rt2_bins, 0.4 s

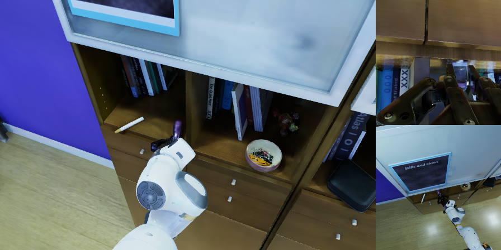R 785 220 19, 85 17 -50, -20 98 0, 22. Camera 238 -19 756, 63 23 -74, 33 -94 0

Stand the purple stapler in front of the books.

0 114 129 142 128 128 128 254
